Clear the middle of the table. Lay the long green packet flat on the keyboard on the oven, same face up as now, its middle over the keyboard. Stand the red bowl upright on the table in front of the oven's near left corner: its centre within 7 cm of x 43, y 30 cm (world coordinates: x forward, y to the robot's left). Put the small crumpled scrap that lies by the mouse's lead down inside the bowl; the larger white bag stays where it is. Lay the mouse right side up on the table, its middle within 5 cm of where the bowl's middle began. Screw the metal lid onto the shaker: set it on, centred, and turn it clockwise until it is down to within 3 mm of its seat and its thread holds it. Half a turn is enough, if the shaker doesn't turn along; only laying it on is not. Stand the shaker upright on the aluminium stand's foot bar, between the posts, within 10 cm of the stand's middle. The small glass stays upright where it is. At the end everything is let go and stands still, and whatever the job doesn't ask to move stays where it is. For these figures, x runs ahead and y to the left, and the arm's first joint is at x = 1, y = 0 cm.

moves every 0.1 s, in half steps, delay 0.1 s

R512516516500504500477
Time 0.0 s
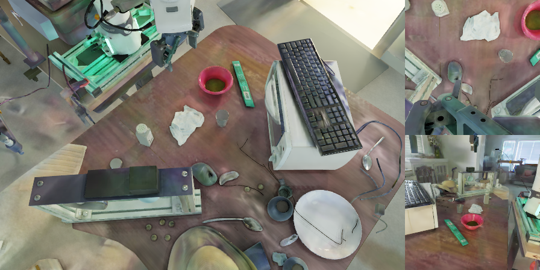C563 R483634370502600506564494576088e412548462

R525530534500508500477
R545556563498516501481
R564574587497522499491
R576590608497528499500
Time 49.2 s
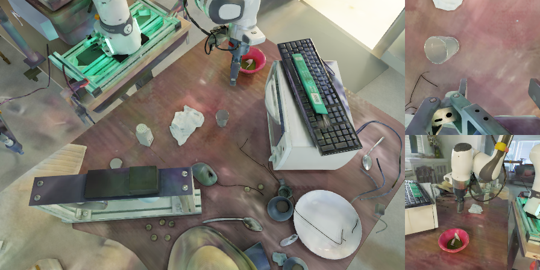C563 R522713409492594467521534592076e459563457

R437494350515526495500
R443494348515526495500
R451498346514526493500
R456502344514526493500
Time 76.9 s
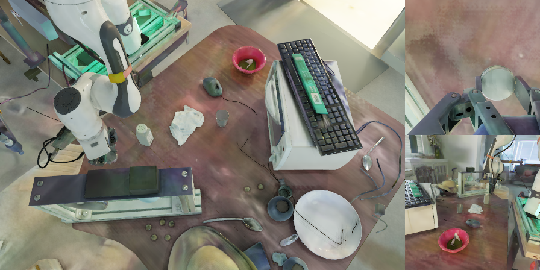C563 R414728343500600499534501594044e427571410

R503488516
R503488516
R502488513
R503490510
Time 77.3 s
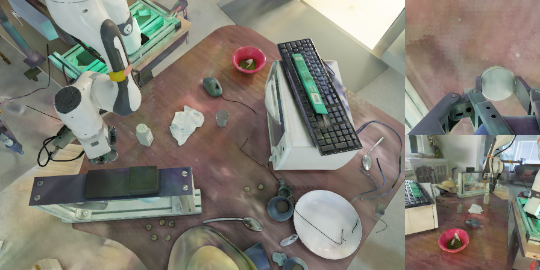C563 R414727344500600500534501594044e427570411

R503492510
R502492508
R502492508
R502492508
R502492508
R502492508
R502494508
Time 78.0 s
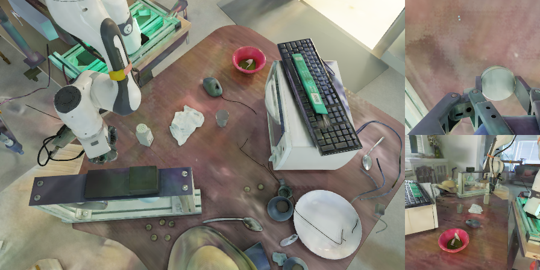C563 R414727345500600500535500594044e427570411

R501496506
R502498504
hold
hold
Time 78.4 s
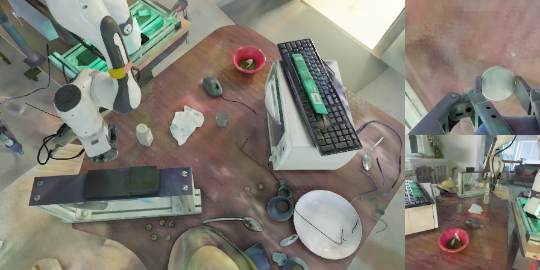C563 R414726345500600500535500594044e427569412

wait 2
R511480508500496500490
R520460515500492500490
R543428530499484498490
R560402542499476498490
R582400561499460498490
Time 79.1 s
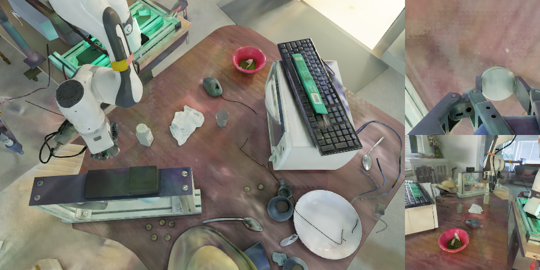C563 R417721347499600501530499596044e428566417

R595406574498446496490
R598434580498436496490
R593460578498428496490
R581478568499430498490
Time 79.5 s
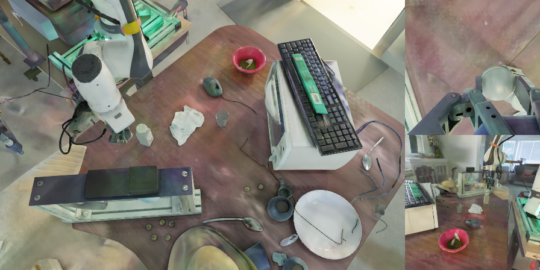C563 R431709357499600501503499600044e426557431

R572488559499432498490
R560492542498442496490
R552494530496448497490
R540494519496460497490
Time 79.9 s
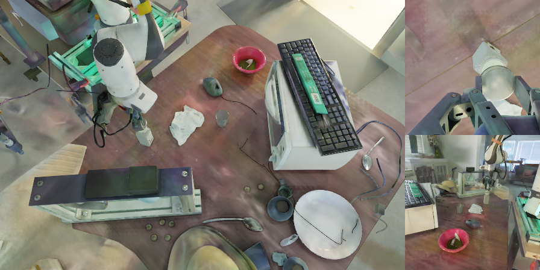C563 R442708367499600502472497596044e425554438

R531494510495468498490
R521494501495478498490
R513494494494486496490
R508494489494492496490
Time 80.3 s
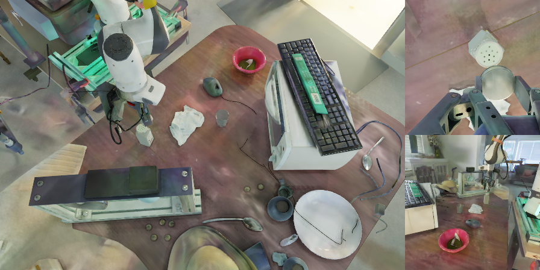C563 R446707370498600503459497591044e425553439

R507496488494494496490
R507496486494494496490
R507498486494494496490
R507498486494494496490
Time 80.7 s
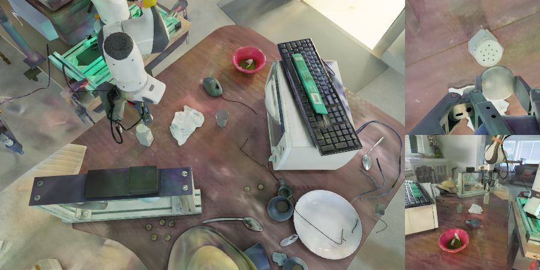C563 R446707371498600502458497591044e425553440

R507498486494496496490
R507498486496496497490
R507498486496496497490
R507498486496496497490
R507498486496496497490
R507498486496496497490
R491504480496496497490
